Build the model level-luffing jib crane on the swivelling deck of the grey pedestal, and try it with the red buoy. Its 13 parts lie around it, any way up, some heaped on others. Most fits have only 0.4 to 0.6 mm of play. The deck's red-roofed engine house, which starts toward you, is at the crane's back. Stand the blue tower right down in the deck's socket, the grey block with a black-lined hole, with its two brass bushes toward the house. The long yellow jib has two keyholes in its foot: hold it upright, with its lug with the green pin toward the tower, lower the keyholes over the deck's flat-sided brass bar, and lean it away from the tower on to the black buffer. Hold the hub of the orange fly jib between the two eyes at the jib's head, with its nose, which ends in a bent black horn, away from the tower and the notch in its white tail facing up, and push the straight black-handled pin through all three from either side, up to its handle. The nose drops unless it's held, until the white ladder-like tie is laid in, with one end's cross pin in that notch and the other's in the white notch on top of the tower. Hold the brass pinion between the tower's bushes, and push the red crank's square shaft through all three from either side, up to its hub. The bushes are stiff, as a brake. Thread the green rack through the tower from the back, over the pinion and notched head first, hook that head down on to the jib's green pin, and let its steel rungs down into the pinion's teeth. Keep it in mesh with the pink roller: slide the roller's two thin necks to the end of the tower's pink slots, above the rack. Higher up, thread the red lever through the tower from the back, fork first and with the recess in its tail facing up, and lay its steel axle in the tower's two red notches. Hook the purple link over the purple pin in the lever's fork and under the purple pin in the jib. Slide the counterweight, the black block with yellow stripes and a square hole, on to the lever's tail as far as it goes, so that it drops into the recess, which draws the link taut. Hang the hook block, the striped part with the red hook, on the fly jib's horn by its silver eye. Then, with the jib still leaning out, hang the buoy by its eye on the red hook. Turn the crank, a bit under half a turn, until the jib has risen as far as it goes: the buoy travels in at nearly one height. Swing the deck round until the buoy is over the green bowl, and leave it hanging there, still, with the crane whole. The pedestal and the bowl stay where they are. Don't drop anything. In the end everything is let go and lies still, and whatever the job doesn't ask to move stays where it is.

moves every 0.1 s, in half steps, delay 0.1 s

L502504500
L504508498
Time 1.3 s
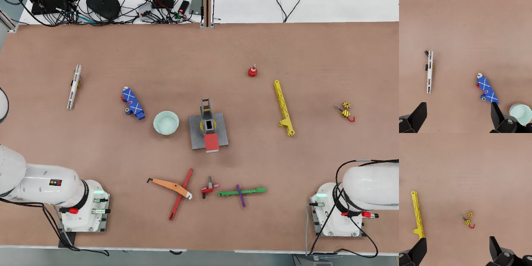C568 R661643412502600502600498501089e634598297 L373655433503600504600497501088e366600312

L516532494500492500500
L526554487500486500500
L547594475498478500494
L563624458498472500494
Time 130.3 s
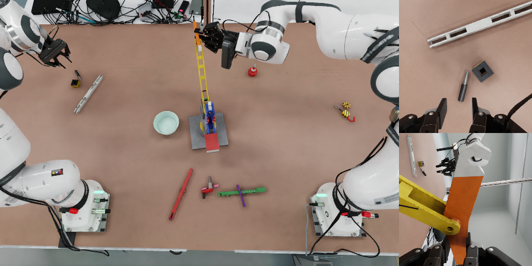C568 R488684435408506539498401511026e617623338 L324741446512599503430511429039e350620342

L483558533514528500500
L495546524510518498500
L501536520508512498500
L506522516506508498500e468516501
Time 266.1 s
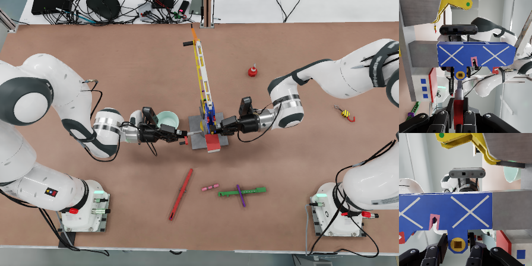C568 R501717342402500482500600498035e619614328 L478718339599492490492400503016e385608325

L526496505
L524500505
L520502505
L518502503
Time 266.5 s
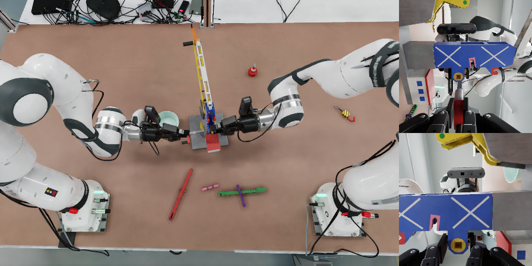C568 R501717342402500482500600498035e619614328 L480717339599491489491400502016e385608325

L516504504
L518504503
L518504501
L520506501
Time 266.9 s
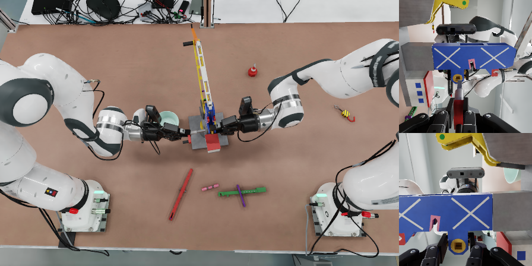C568 R501717343402500482500600498035e619614328 L481717340599491490491400502016e385608325

L520506501
L520506501
L520508501494502502490
L520508501494502502490
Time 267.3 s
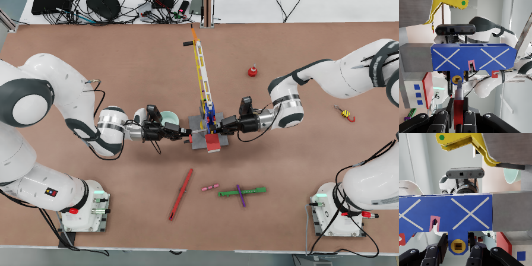C568 R501717343402500483500600498035e619614328 L482716340599491490491400502016e385608324

L520508501496502504490
L518508499
L516508500
L514508500
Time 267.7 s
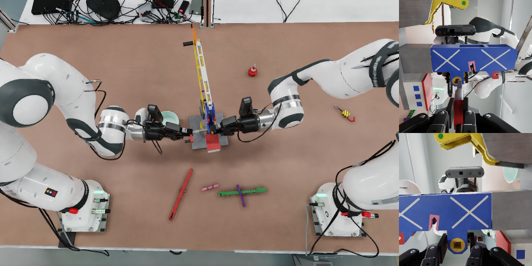C568 R501717342402500483500600497035e619614328 L483717340599491490492400502016e386608324

L512508500
L512508500
L512506500
L508504502
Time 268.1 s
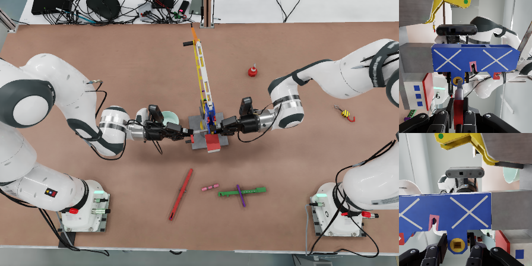C568 R501718342401500483500600498035e619614328 L484717340599492489492400503016e386608324

L508504502
L508504502
L508504502
L506504502
L504504502
L498504500
L492504500
L490504498
L486504496
L480504495500498502490
L480504495
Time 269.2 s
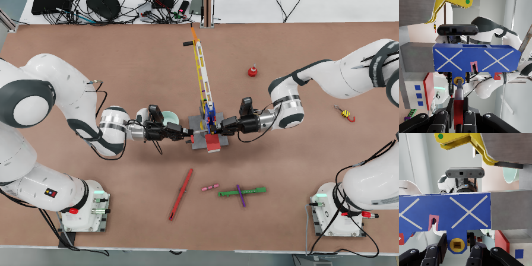C568 R501718342401500483500600498035e619614328 L484717340599492489493400504016e386608324

L480504493
L482502493
L484500492
L484500494
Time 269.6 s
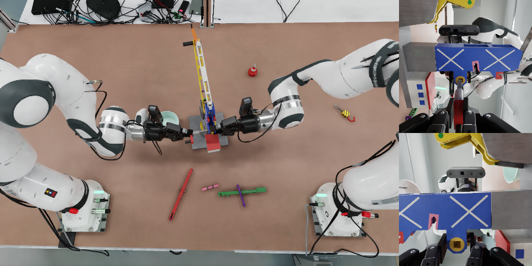C568 R501718342402500483500600498035e619614328 L483718340599493490493400504016e386608324

L484500494
L486498494
L490496494
L494492494
L498488494
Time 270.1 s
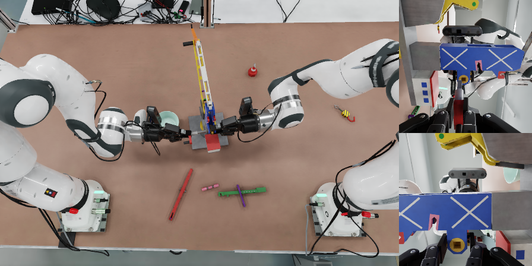C568 R501718342401500483500600498035e619614328 L482719340599494491495400505016e386608324

L498488496
L498488498
L498492498
L498494498
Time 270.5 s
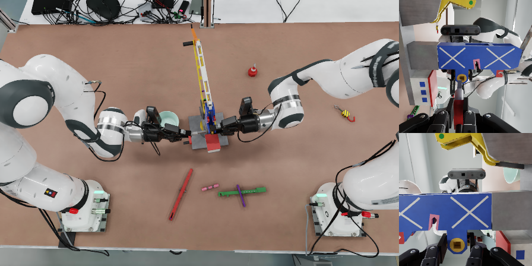C568 R501718342401500483500600498035e619614328 L482718340599493491494400504016e386608324

hold
hold
hold
hold
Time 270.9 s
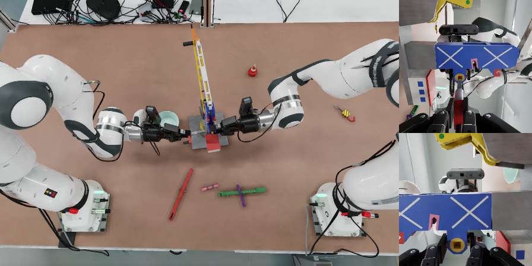C568 R501718342401500483500600498035e619614328 L481717339599493490494400504016e385607323

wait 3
L504502502
L506502502
L508502502
L510502504
L512502504
L514502506498502498490
L516502508
L518504509
L520504511
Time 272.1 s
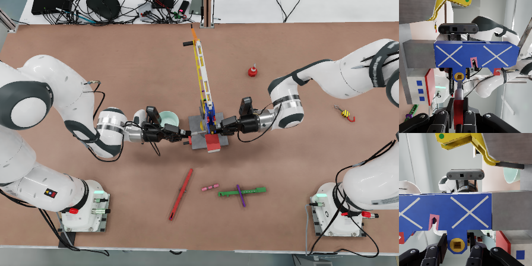C568 R501718342401500483500600498035e619614328 L482717339599493490493400504016e386607323

L522506511
L522506511
L522508509
L520508509
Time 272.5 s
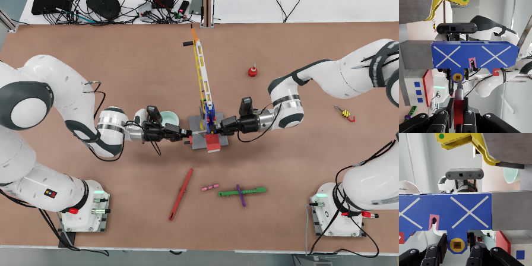C568 R501718342401500483500600498035e619614328 L483716339599492489493400503016e386607323

L518510511
L518510511
L516510512
L516510512
L516512512
L514512508
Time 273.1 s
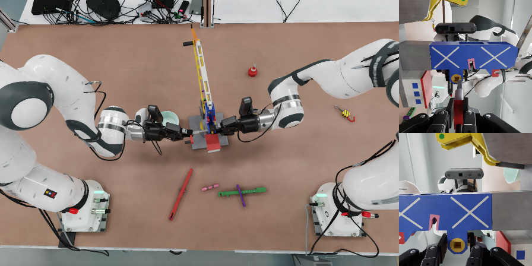C568 R501717342401500483500600498035e619614328 L484716339599492489492400503016e386608323

L510514506
L508510506
L508504506
L508500506
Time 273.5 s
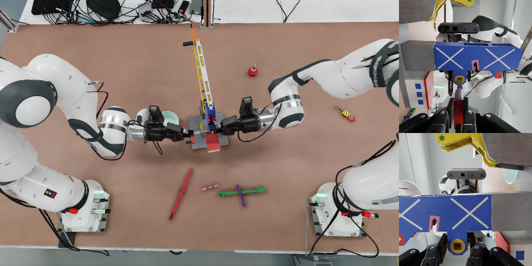C568 R501718343401500483500600498035e620614328 L484718340599492489493400505016e387609325

L508500506
L508500506
L506500506
L504500506
L498500504
L492498504
L490498502
L486498502
L480498503500496502490
L478498501
L478496503
L480496503
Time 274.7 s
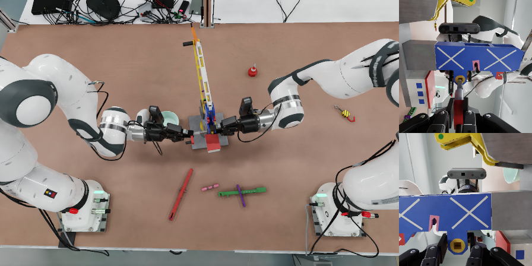C568 R501718342401500483500600498035e620614328 L484718339599492489493400505016e387609325

L480496503
L480496503
L480496503
L480496503
L484494500
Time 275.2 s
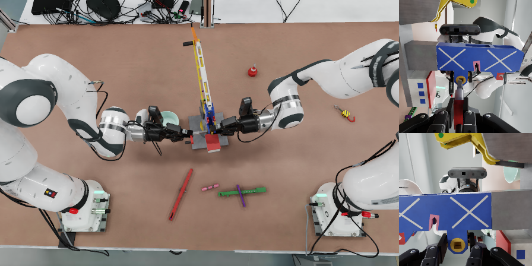C568 R501718342402500483500600498035e619614328 L483718340599492490493400506016e387609325

L490492498
L494488496
L498488496
L498492496
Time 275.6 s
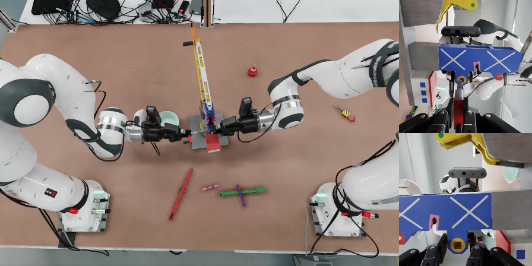C568 R501718342402500483500600498035e619614328 L482718340599493491493400506016e386608324

L500496496
hold
hold
L502504500
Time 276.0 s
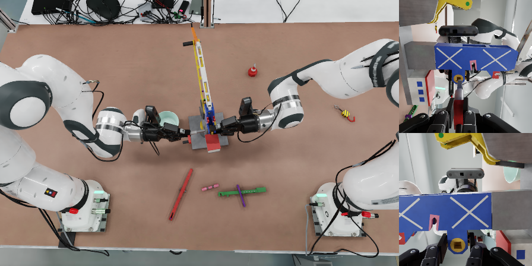C568 R501717342401500483500600498035e619614328 L481717340599493491493400505016e385607323

L502504500
L502504500
L502504500
L502504500
L502504500
L502504500
L502504500
L504504500
L504504500
L504506500502502500490
R500500498502498498490 L504506500
L506508500502502498490
L508508502504502496490
L510508502
L510506504
L510502504
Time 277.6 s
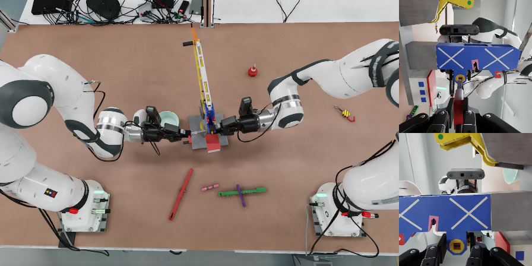C568 R501718342401500483500600498035e619614329 L482718340599493491493400504016e386608324

L510500504
L512498504
L512496502
L512496502
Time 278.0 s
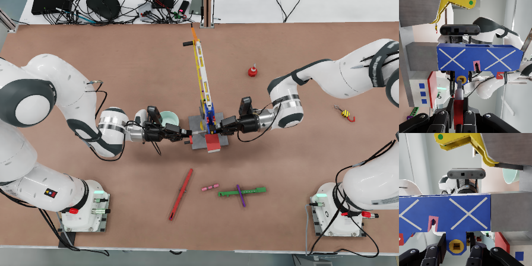C568 R500718343402500483501600499035e619614329 L483719340599493490493400504016e386609325

L514496502
L514498504
L514498504
L512498506
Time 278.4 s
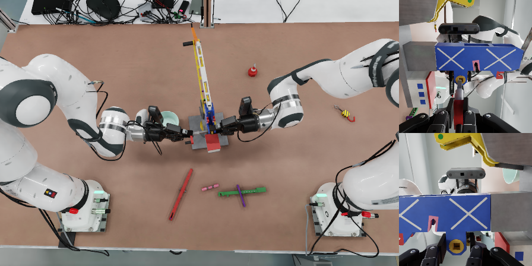C568 R501718342402500482501600499035e619614328 L484718340599492489493400503016e387609325

L510500506
L510498506
L510500504
L508498504
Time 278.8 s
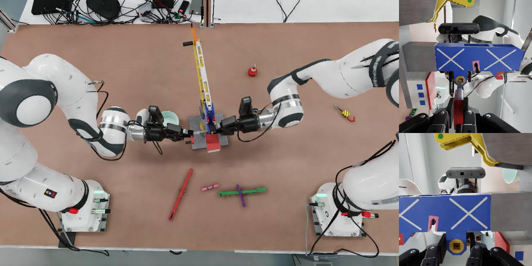C568 R501718342402501482501600499035e619614328 L484718340599492489493400503016e387609325

L508500504
L508498502
L506500502
hold
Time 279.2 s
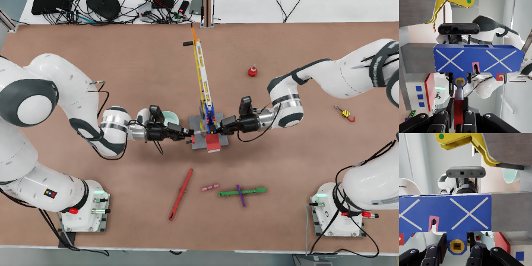C568 R501718342402501482501600499035e619614328 L485718340599492489492400503016e387609325

hold
hold
hold
hold
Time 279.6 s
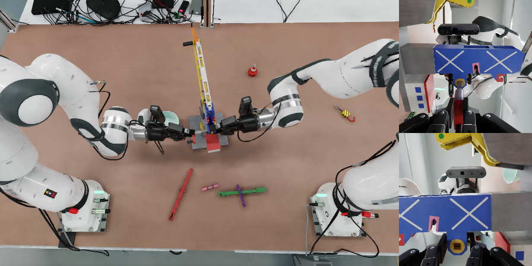C568 R501718342402501482501600499035e619614328 L485718340599491490492400503016e387609326

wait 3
L500500500
L502500500
L504498502
L508498502
L510498502
L512498502
L514498504
L516498504
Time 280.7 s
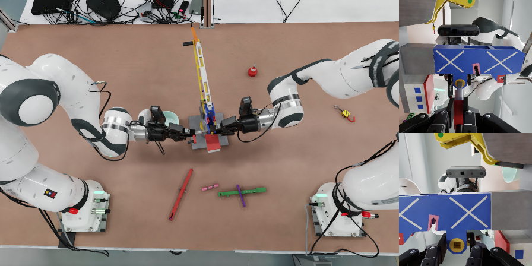C568 R501718342402501482501600499035e619613328 L486718340599491491491400504016e388610326

R500500500 L518498503
R498500500 L522498505
L524498505
R496500500 L524500505
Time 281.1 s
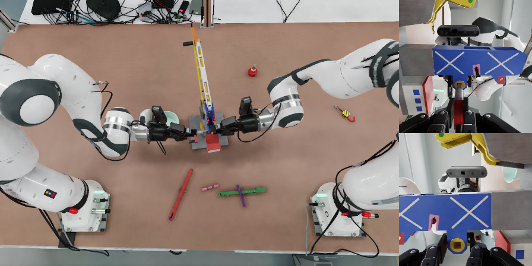C568 R501718342402501482501600499035e619613328 L488718341599491491491400504016e388610326

R496500500 L524500505
R494500500 L524500505
R494500500 L526500503
R494500500 L528498505
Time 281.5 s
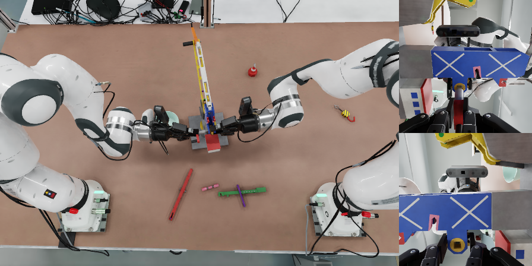C568 R501718342402501482501600499035e619613328 L489718341599490491490401504016e389611327

R494500500 L530500505
R494500500 L532500505
R494500500 L530500505
R492500500 L530500505
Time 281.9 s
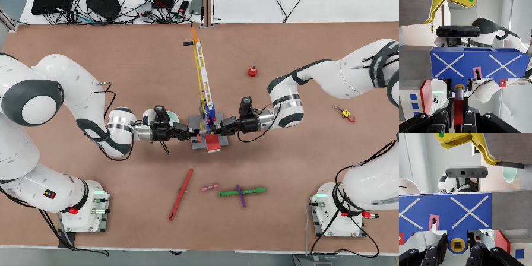C568 R501718342402501482501600499035e619613328 L490718341599490491491401504016e390611327

R492500500 L528500505
R492500500 L528500505
R492500500 L528500505
R492500500 L528500505
R492500500 L528500505
R492500500 L528500505
R492500500 L526500503
R492500500 L526500505
R492500500 L524500503
R492500500 L522500503
R496500500 L514500502
R498498500500500502490 L506498500
L504500500
L502500500502500502490
L504500500
R496498500 L506500500
R496498498 L506500500506502502490
R494498498 L508500502508504504490
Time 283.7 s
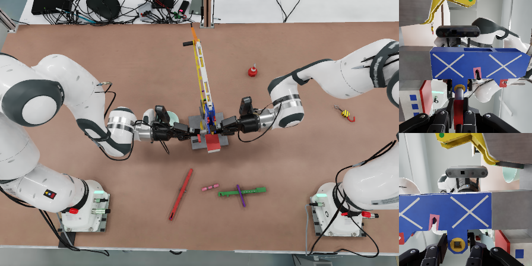C568 R501718342402501482501600499035e619613328 L491718341599490491490400503016e390611327

R494498498 L508498502510506506490
R492498498 L508498502510506508490
R492498498 L508496502506506512490
R492498498 L508494502504506514490
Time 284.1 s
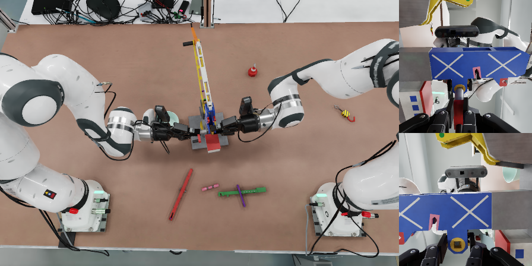C568 R501718342402501482501600499035e619613328 L491718341599490491490400501016e390611326

R492498498 L508494502500504514490
R492498498 L506494500494502514490
R492498498 L506494500490500512490
R492498498 L506494498488498510490
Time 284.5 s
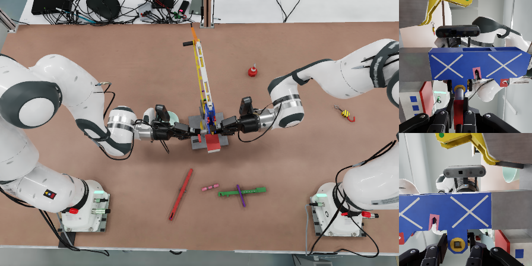C568 R501718342402501482501600499035e619613328 L491718341599493490493400501016e389610325

R492498498 L504496498488496506490
R492498498 L504496496486494504490
R492498498 L504496496488496502490
R492498498 L504498498490496500490
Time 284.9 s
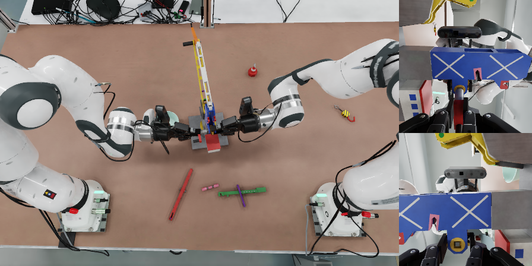C568 R501718342402501482501600499035e619613328 L491718341599493493493400505016e389609325

R492498498 L504498498494498498490
R492498498 L504500498496500496490
R492498498 L504500500500502496490
R492498498 L504502500504504496490
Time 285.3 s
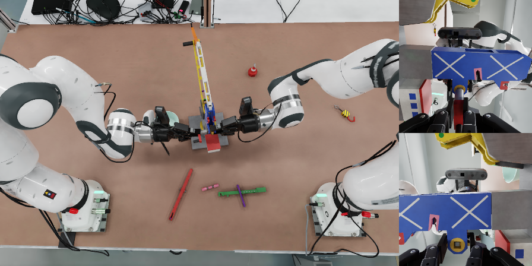C568 R501718342402501482501600499035e619613328 L491718341599492494492401506016e389610325

R494498498 L506500502506506498490
R494498498 L508500502506506500490
R494498498 L510498502504508502490
R494498498 L514498504504508504490
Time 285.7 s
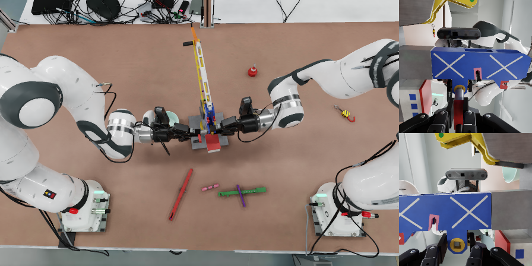C568 R501718342402501482501600499035e619613328 L491718341599491494491400505016e390610325

R494498498 L518498503504508506490
R494498498 L522498505502508506490
R494498498 L526498505502508506490
R494498498 L528498505502508506490
R494498498 L530498505502508506490
R494498498 L530498505502508506490
R494498498 L530498505502508506490
R494498498 L530498505502508506490
R494498498 L530498505502508506490
R494498498 L530498505502508506490
R494498498 L530498505502508506490
R494498498 L530498505502508506490
R494498498 L530498505502508506490
R494498498 L530498505502508506490
R494498498 L528498505502508506490
R496498500 L526498505502508504490
L516496504504508502490
R498500500 L506496502504508500490
L504496502504510500490
L500496502504510498490
R496500500 L504496502504510498490
L506496504504512498490
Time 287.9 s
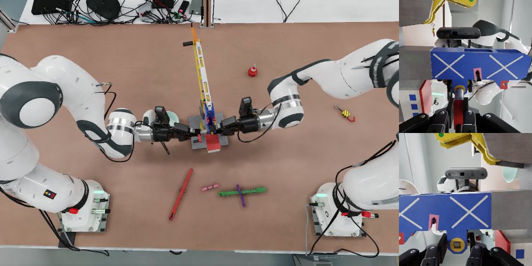C568 R501718342402501482501600499035e619613328 L491718341599491493491400504016e390610325

R494500500 L506496504508512500490
R494500500 L506496504510514500490
R492500500 L506494504510512504490
R492500500 L508494504512512506490
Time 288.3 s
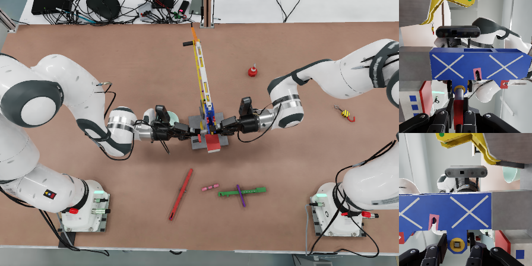C568 R501718342402501482501600499035e619613328 L491718341599491491491400502016e390610326

R492500500 L508492504508510508490
R492500498 L508492502504508512490
R492500498 L508490502500506512490
R492500498 L508490500496504512490
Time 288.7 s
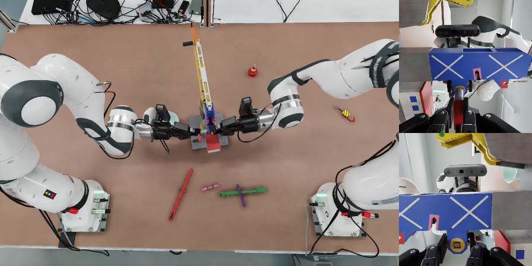C568 R501718342402501482501600499035e619613328 L491718341599492489492400501016e389610326

R492500498 L508490500492502510490
R492500498 L508490498488498508490
R492500498 L508492498488496504490
R492500498 L508492498486496502490
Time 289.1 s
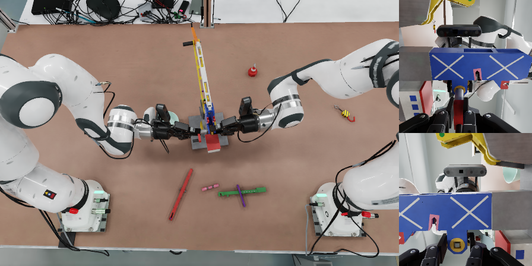C568 R501718342402501482501600499035e619613328 L491718341599493490493400503016e389610325

R492500498 L506494498488498500490
R492500498 L504496498492498496490
R492500498 L502496498496500496490
R492500498 L502496500500502494490
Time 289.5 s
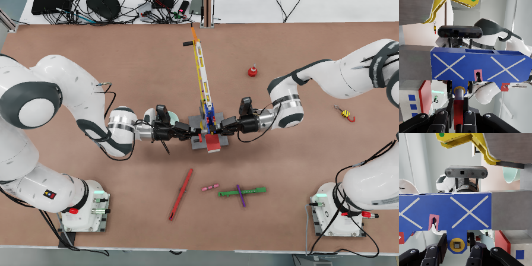C568 R501718342402501482501600499035e619613328 L492718341599492492492400506016e390610325

R492500498 L502496500506504496490
R492500498 L502496500508506498490
R492500498 L506496502506506500490
R492500498 L508494502504508504490
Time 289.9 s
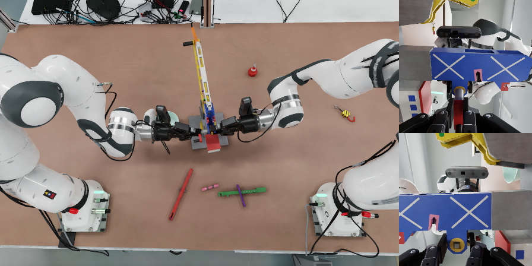C568 R501718342402501482501600499035e619613328 L492718341599491492491401505016e390610326

R492500498 L512494504504508504490
R492500498 L516494504504508504490
R492500498 L520494503504508504490
R492500498 L524494505504508504490
R492500498 L524494505504508504490
R492500498 L524494505504508504490
R492500498 L522494505504506504490
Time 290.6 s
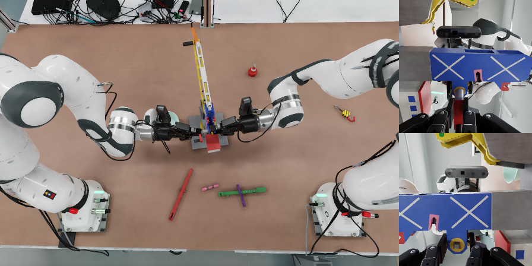C568 R501718342402501482501600499035e619613328 L492718341599491492492400505016e390610326

R492500498 L522494503502506504490
R492500498 L522494503502506504490
R492500498 L522494503502506504490
R492500498 L522494503502506504490
R492500498 L522494503502506504490
R492500498 L522494503502506504490
R492500498 L522494503502506504490
R494500498 L516496504502504502490
R496500498 L510498502
R498500498 L504498500500502502490
L500500500500500500490
R500500498500500500514 L498500500500500500514
R500500498500500500510 L498500500500500500509
R500500498500500500510 L498500500500500500509
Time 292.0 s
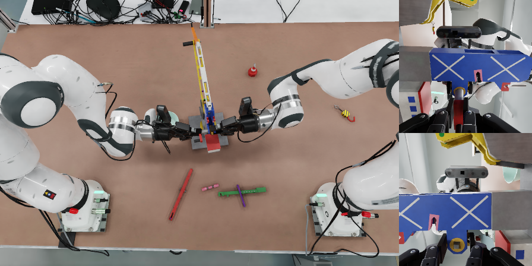C568 R500718342402501482501600499038e619613328 L492718341599491492492400505021e390610326

R502502500500500500505
R510512512
R512512516 L498496500
R512512516 L498496500
